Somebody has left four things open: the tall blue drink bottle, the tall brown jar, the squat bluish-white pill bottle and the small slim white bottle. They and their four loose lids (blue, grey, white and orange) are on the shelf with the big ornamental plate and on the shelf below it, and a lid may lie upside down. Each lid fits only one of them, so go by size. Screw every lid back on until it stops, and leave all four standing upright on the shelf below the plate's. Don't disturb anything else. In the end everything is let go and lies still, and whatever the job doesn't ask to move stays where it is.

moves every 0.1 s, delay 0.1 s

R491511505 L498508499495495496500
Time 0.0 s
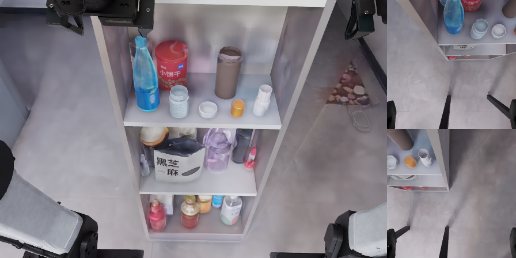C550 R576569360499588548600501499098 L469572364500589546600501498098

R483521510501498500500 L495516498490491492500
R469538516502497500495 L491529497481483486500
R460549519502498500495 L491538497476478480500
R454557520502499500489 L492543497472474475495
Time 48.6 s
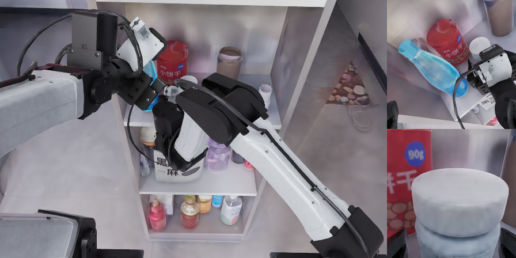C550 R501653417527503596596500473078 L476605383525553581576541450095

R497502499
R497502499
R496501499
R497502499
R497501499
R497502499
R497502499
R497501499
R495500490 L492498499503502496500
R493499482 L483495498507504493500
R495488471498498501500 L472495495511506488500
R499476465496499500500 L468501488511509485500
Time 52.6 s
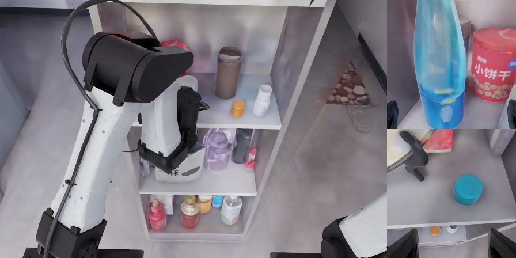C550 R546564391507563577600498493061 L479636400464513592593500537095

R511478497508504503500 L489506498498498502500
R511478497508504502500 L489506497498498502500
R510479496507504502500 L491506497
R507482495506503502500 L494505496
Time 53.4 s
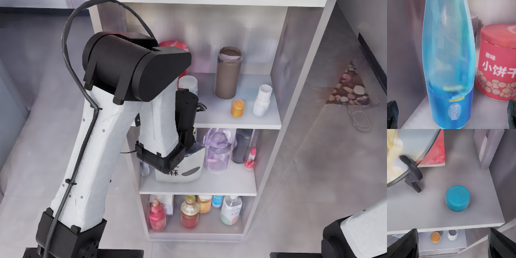C550 R549559390507558581600501491061 L477637400462514591592501538095

hold
hold
hold
hold
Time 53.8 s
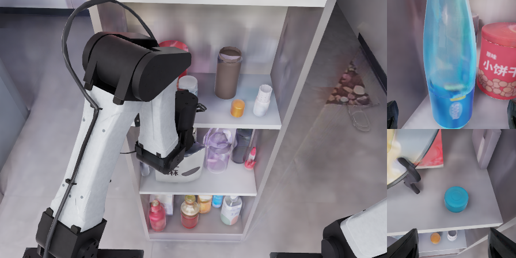C550 R549559390508558581599501490061 L477637399462514591592501538095

hold
R500502500
R500502501
R502508508 L496501509
R504514515 L493502518
R505521522 L492503527
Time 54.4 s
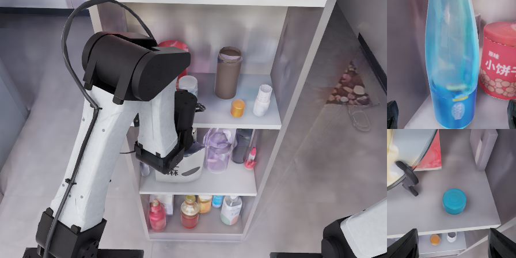C550 R551557392509556583599502488061 L473639400459515590591503541095

R503530524496498499500 L497500534
R500536524494497499500 L500500536501503499500
R498537524494496499500 L501501536501504499500
R497533520495495499500 L502500531501505498500
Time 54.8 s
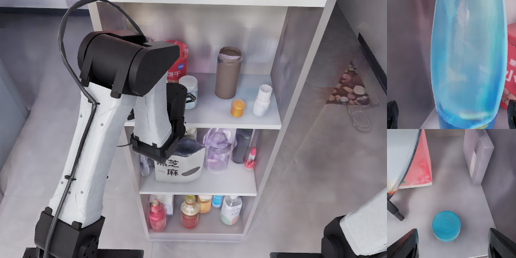C550 R553562401512555583599502485061 L469640409457515589590503544095

R497530515495495499500 L503500526501505499500
R496524508495495499500 L507498519501505499500
R494520504495496499500 L509497513501505499500
R494518502496496499500 L510496509501504499500
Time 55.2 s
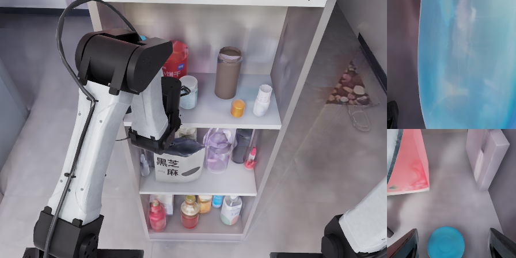C550 R554566404511556582599502485061 L467641414458515589590503542095

R494516501496496499500 L509496509501504498500
R494516501496496499500 L509496509501503498460
R494517500496496499500 L509495509502503498460
R495515500496496499500 L507495506502502498466
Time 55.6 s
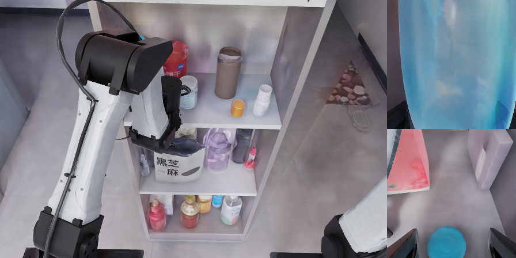C550 R553567405511557582599502486061 L468641415459515590591503541060

R496510500497497499500 L504497504502502499480
R497504500 L503497503501501499481
R498502500 L502498502501501499482
R498502500 L501497501501500499482
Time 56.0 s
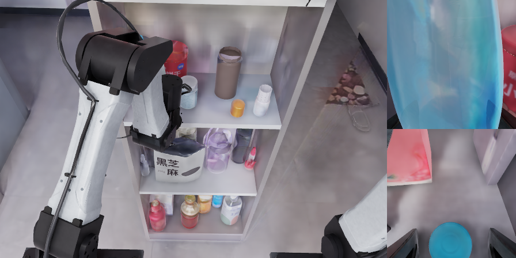C550 R553569405509558581599501488061 L469641416461515591592502539059

R498502500499499500460 L500498500
R498502500499499500460 L500498500
R500502500499500500475 L500498500
R501502499499501500485 L500498500
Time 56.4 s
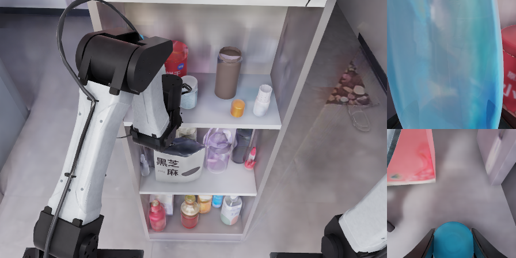C550 R552569405508558581599501490030 L469641416461515591592502539059

R501502499500501499485 L500498500
R501502500500501499485 L500498500
R501502500 L500498500
R501502499 L500498500
R501502500
R502502500
R502491498499499500490 L503488497
R502481495498497500490 L505479495
R500474484497488499490 L518473480501502500490
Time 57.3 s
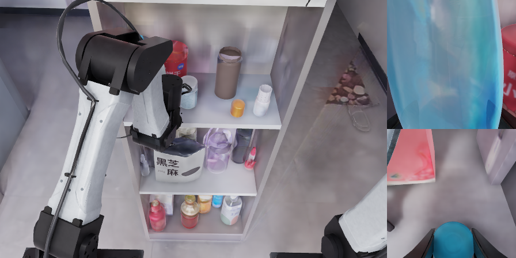C550 R552569403508561579599500490030 L469641416461517590592503539059

R499470478498478500490 L530469464502504499490
R500471466499467501490 L547477447501506500490
R497472455499457502490 L554484439500505500490
R494484452502451503490 L558492439500503501490
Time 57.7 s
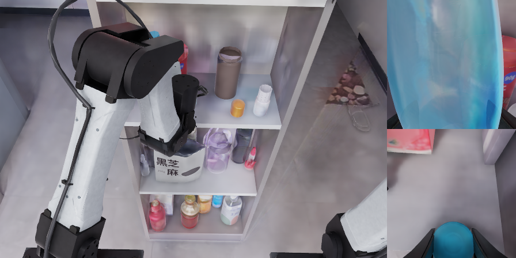C550 R557569394493571570599499511030 L487633404471516594596502529059

R490496453505447504490 L558495441501501500490
R487514459508447505490 L559502448502499500490
R485525465511447506490 L561504456504498498490
R482528471514449507490 L562507465505499496490
